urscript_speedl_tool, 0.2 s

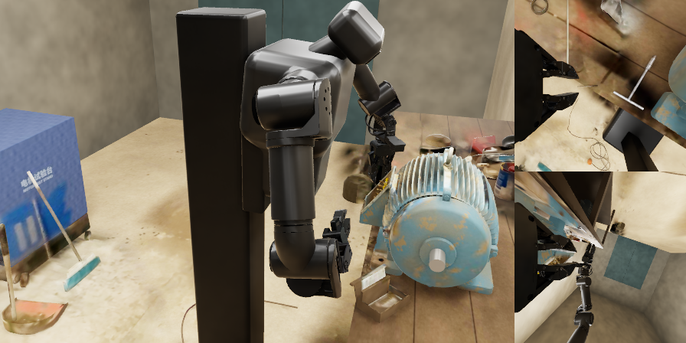R 270 727 1252, 33 -7 94, -34 -94 5, 27. L 479 788 1646, 0 100 -1, -98 0 -21, 35. Camera 861, 0 42 91, 100 0 0

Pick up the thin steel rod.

speedl(in_tool([0.000, 0.000, 0.000, 0.00, 0.00, 0.00]), a=5) # right
rq_move(186) # right
speedl(in_tool([0.004, 0.005, 0.063, -0.01, 0.00, -0.08]), a=5) # left
rq_move(202) # left
